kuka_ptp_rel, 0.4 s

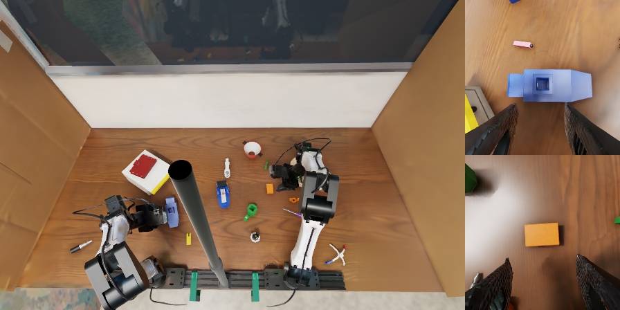R joints -11 122 89 -62 -28 -101, 387 -239 63, 0 47 -88, 100 -1 0, 63. L joints 33 72 32 -39 41 115, 232 270 91, 48 -47 -74, -88 -19 -44, 43. Camera -91 -44 1017, 55 2 -83, 1 -100 -1

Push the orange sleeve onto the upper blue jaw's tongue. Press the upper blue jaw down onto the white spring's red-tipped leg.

R: PTP_REL {A1 -0.10, A2 0.22, A3 0.35, A4 -0.36, A5 -0.13, A6 -0.33}
R: GRIP(63.8)
L: PTP_REL {A1 -0.06, A2 0.07, A3 -0.01, A4 0.05, A5 0.00, A6 0.00}
L: GRIP(44.0)
